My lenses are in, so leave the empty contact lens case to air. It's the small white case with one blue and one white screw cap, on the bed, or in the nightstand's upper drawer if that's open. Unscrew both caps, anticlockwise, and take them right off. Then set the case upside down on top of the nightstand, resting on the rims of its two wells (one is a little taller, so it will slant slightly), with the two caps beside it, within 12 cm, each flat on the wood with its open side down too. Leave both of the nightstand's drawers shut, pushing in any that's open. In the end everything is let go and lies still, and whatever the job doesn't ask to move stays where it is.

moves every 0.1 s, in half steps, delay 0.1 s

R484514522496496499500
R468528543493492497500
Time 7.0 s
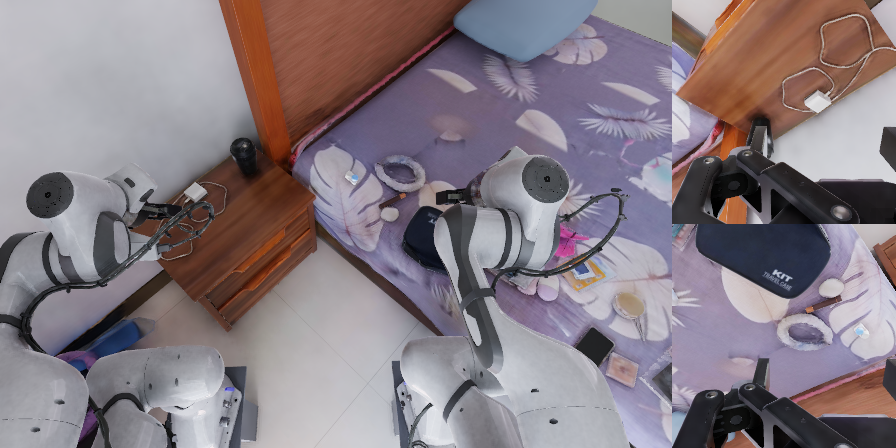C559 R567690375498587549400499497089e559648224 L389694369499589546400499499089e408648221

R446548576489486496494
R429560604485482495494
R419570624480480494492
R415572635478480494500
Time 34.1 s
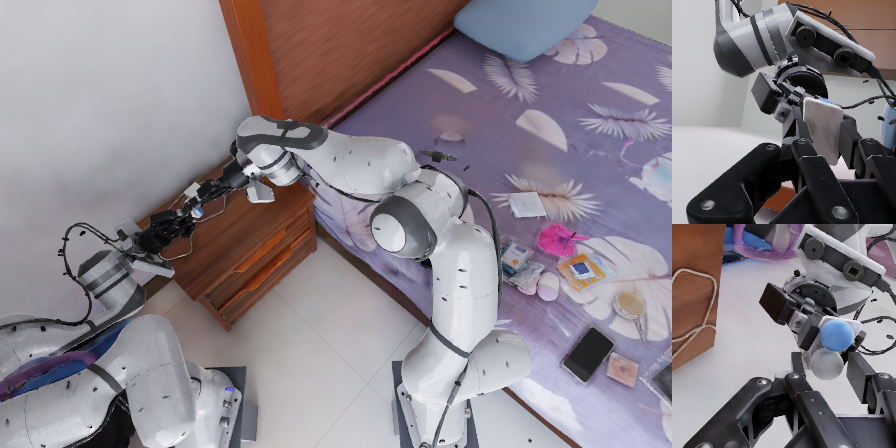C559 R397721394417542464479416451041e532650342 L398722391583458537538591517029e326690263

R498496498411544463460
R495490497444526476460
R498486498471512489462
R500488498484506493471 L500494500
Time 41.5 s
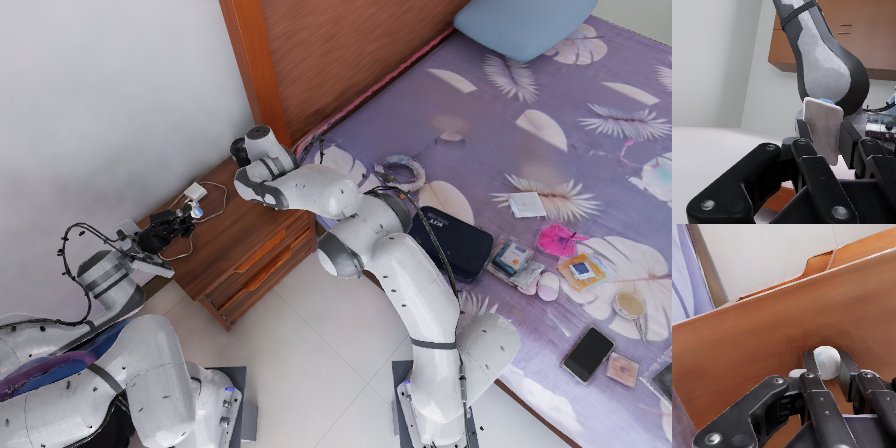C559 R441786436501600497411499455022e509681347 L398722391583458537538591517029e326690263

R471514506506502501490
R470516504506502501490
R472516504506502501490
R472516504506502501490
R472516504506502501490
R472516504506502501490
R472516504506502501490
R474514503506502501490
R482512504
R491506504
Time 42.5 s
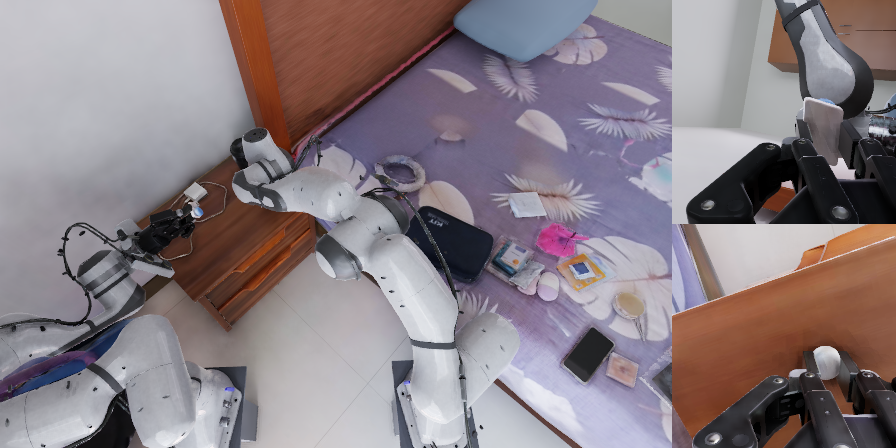C559 R438788436500600499411500455022e508682346 L398722391583458537538591517029e326690263

R495504505
R497504505
R497504505
R498504502
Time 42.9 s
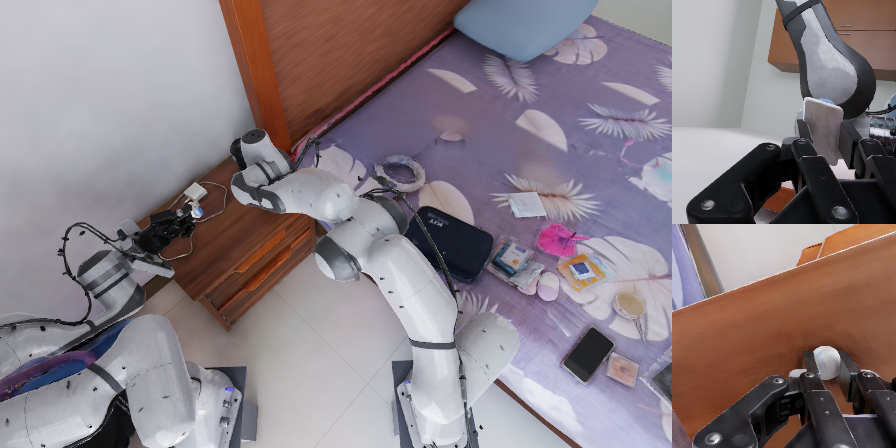C559 R438788436500600500411500455022e507683346 L398722391583458537538591517029e326690263

R498504502
R498504502
R498504502
R498504502
R498504502
R498504502
R498504502
R498502502500500500522
R498502502500500500522
R498504502500500500522
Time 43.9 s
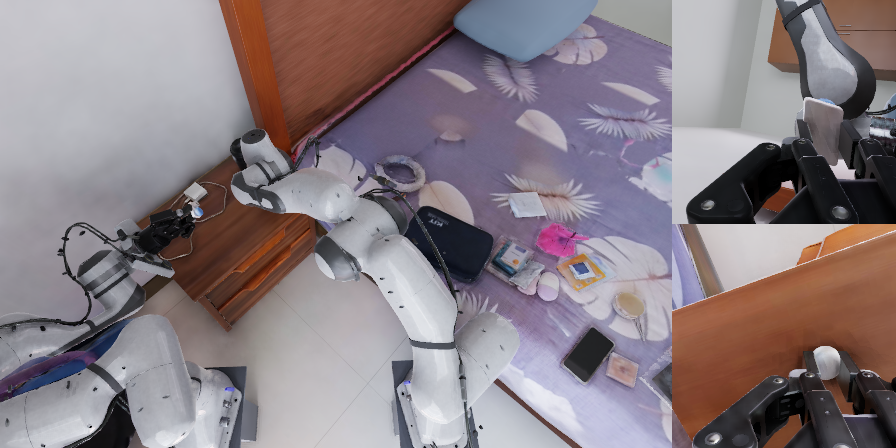C559 R437788436500600500411500455026e507683346 L398722391583458537538591517029e326690263

R500502500500500500515
R500498498500500500507
R501496496
R501496496
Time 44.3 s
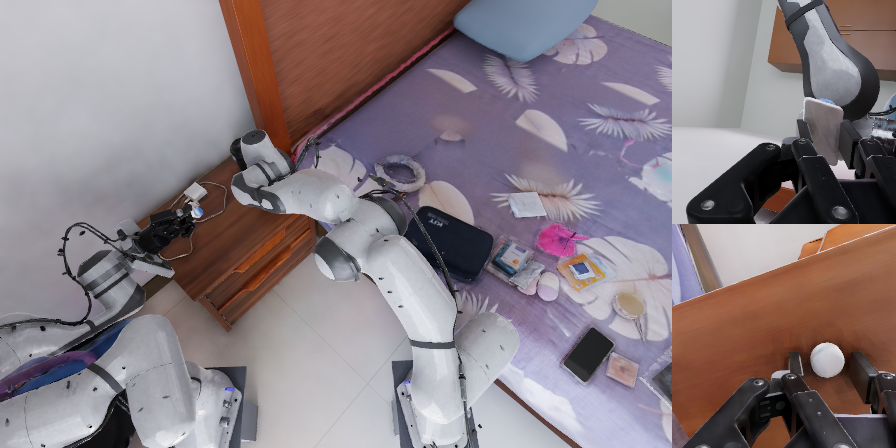C559 R437789437500600500411500455044e507684346 L398722391583458537538591517029e326690263

R503496495
R503496495
R503496495
R503496495
R503496495
R503482495
R503468495
R503442493
R505416493
R499386474489504506500
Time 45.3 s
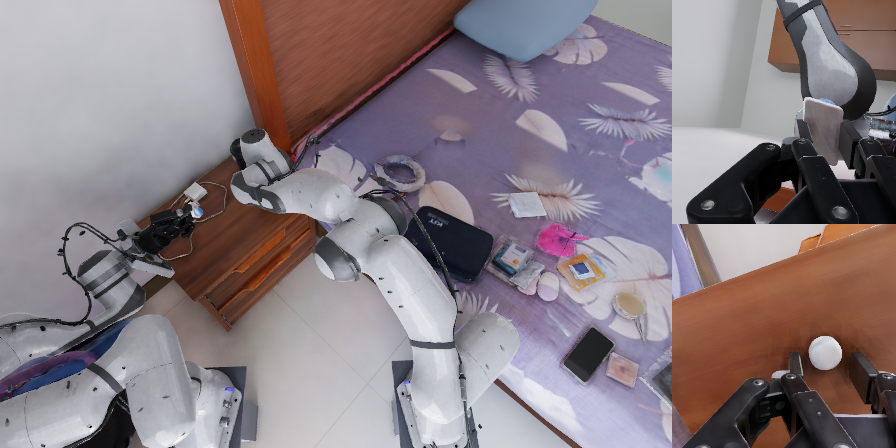C559 R436786438499600502411500455044e507683346 L398722391583458537538591517029e326690263

R497364456480508514500
R491364433470512524500
R487372415462516532500
R489386402458516537500
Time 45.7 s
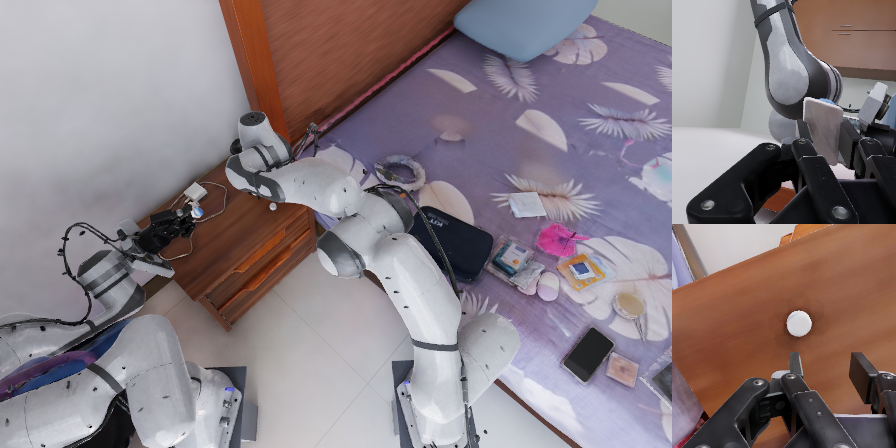C559 R432771437491600498409491460044e510676346 L398722391583458537538591517029e326690263

R488394396456514537500
R487398393457514539500
R486396389459512539500
R486394389459510541500
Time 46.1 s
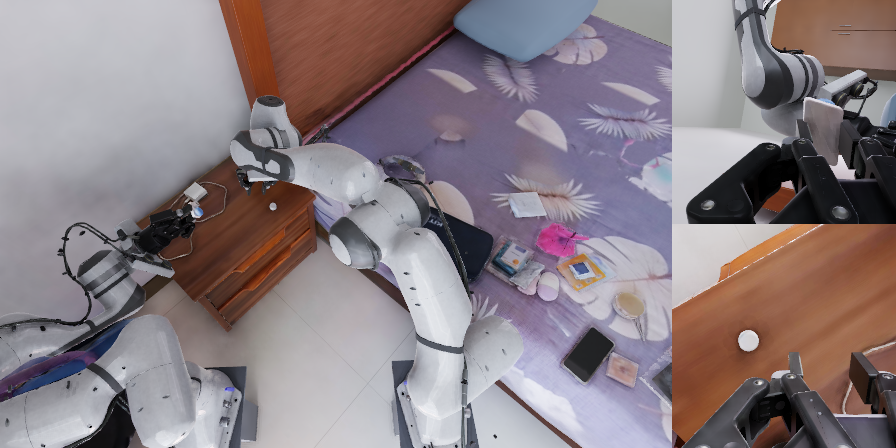C559 R428757429470594483409467474044e517666345 L398722391583458537538591517029e326690263

R486392389461510540500
R486390391463510540505
R488390390463510542505
R486392391465510542505
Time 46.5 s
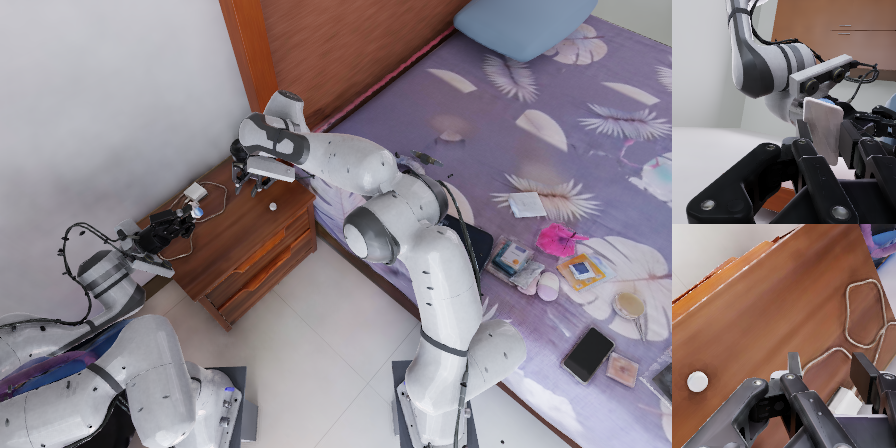C559 R422744419449581471417445491048e524658344 L398722391583458537538591517029e326690263

R489392392465510542500
R489394394467510541500
R488396396469512541500
R481402394469512541500
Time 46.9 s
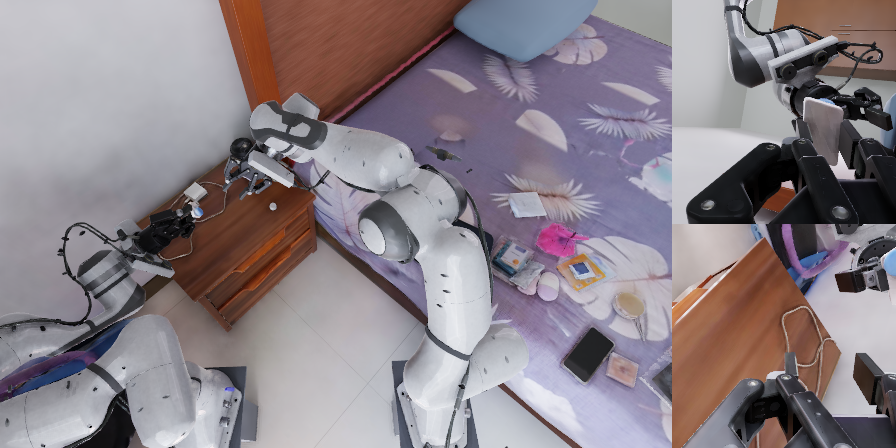C559 R416728408429560463433427511050e530650340 L398722391583458537538591517029e326690263

R472408391471512538500
R464440399481508528500
R460470414489504518500
R464492430498502509500
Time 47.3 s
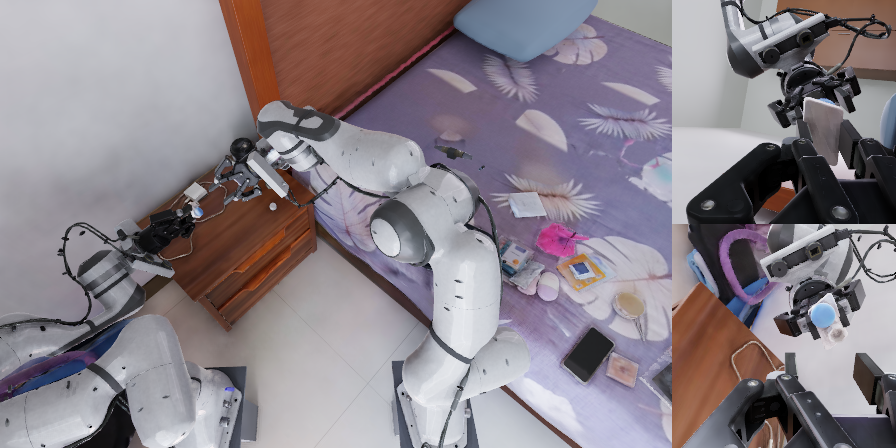C559 R411719398419544461445420525050e533645338 L398722391583458537538591517029e326690263

R466500443
R471502455
R474500462
R482498469
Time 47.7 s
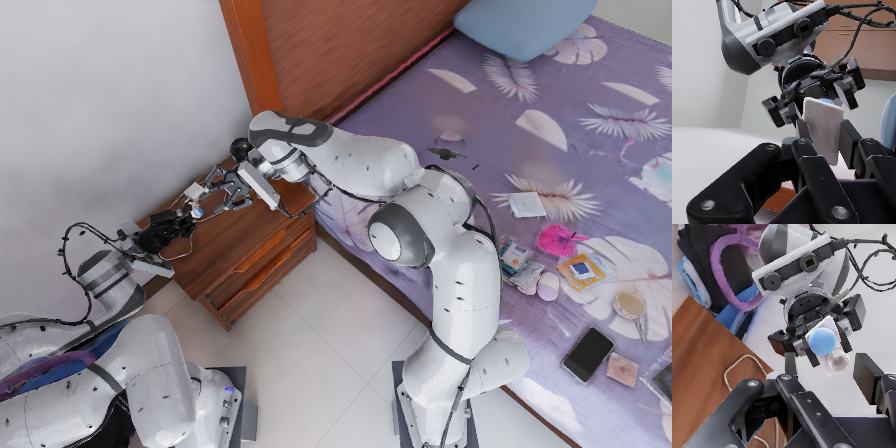C559 R405720393418542461446420526050e532645336 L398722391583458537538591517029e326690263

R484498473501498506500
R485498474501498506500
R483498475501498506500
R483498477503500505500
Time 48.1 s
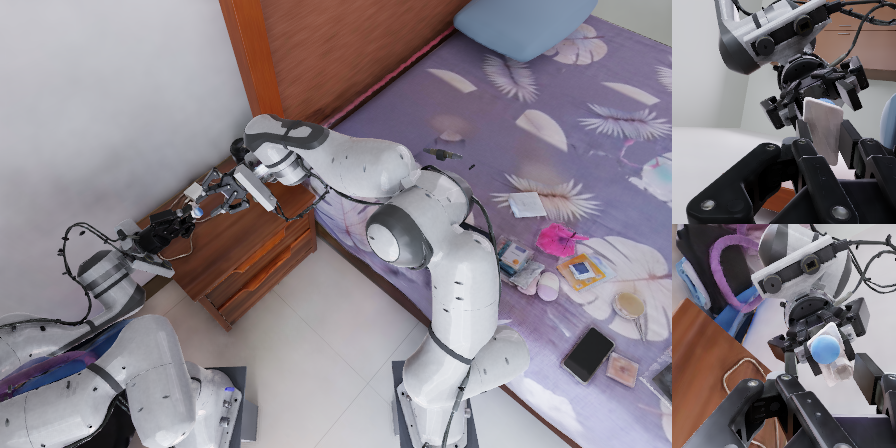C559 R403722391418542461446420527050e531645336 L398722391583458537538591517029e326690263

R481496475503498505500
R481496475503498505500
R483492477503498505500
R487492478503498505500
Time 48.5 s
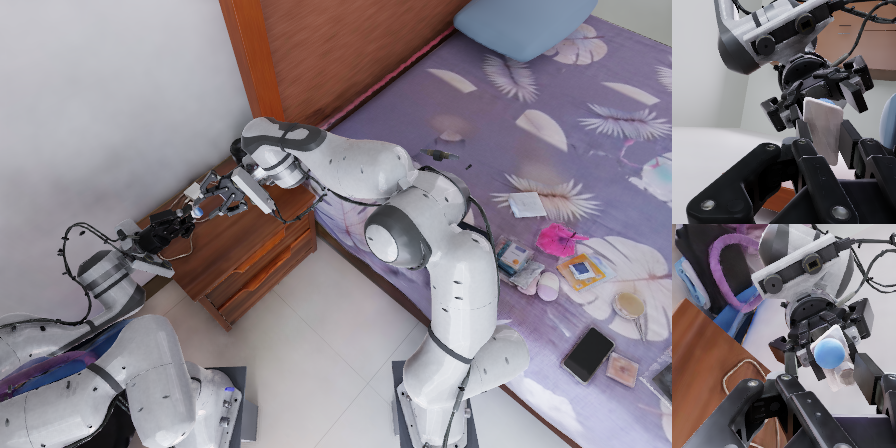C559 R402723390418542461446420527051e530646336 L398722391583459537538591517029e326690263

R487490478503498505500
R487490478503498505500
R487490478503498505500
R487490478501498506500
R487490478501498506500
R490492480
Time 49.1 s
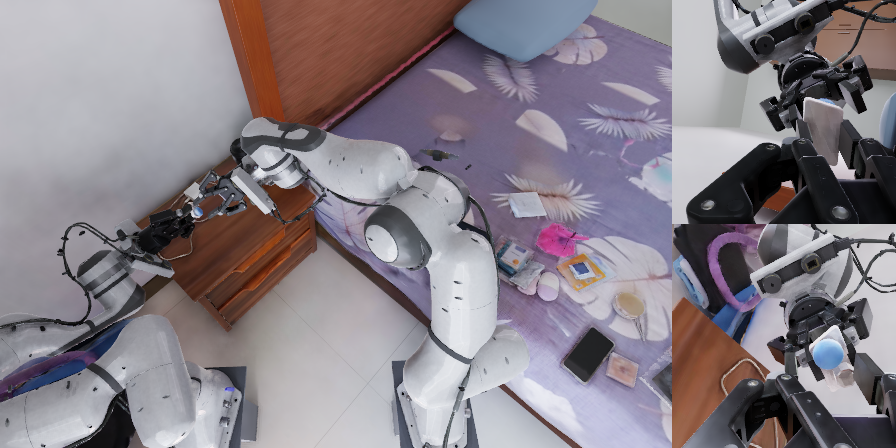C559 R401722390418542462447420527051e530646336 L398722391583459537538591517029e326690263

R497494484
R500494488
R502494489
R502494489
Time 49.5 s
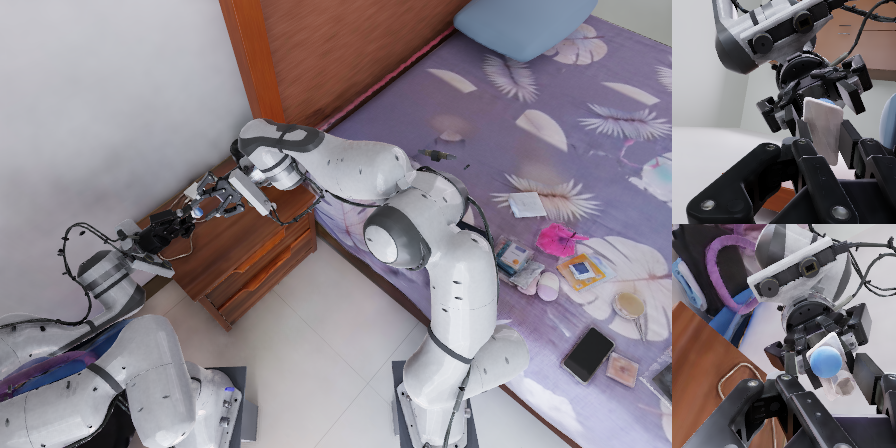C559 R400722389418541461447419527051e530646336 L398722391583459537538591517029e326690263

R502494489
R502494489
R502494489
R502496491
R505496493
R505496495
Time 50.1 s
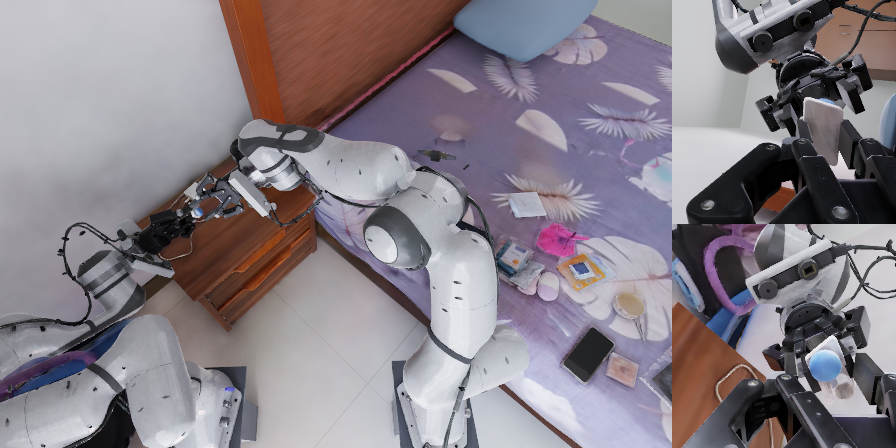C559 R400722388417540461448419526051e530646336 L398722391583459537538591517029e326690263

R505496497
R505496497
R505496497
R505494497
R506494499
R506494499
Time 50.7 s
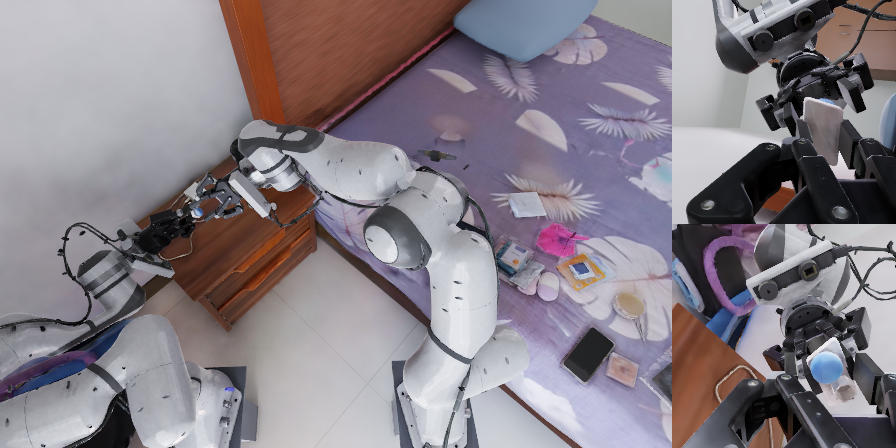C559 R399722388417540461448419526051e530646336 L398722391583459537538591517029e326690263

R506496499
R505496497
R505496497
R504496497502500500460
R504496497502500500460
R504496497502500500460
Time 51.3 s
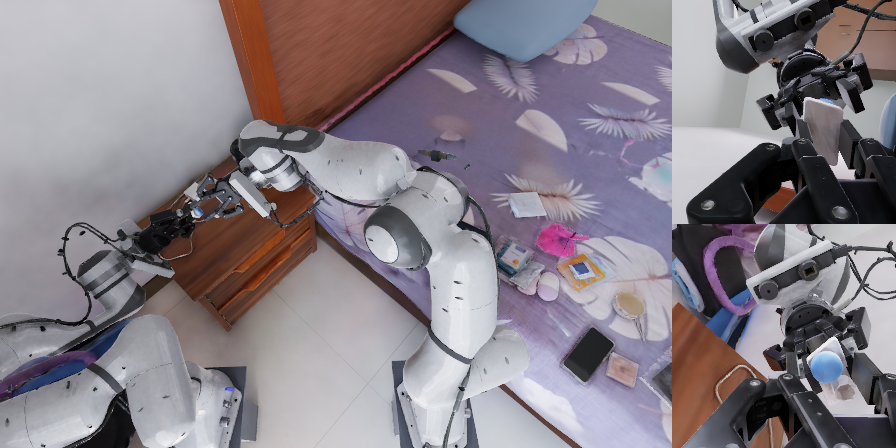C559 R400722388417540461448418526044e530646336 L398722391583459537538591517029e326690263

R504496497500500500461
R505496497500500498470
R504498497500500498478
R504498497500500498478
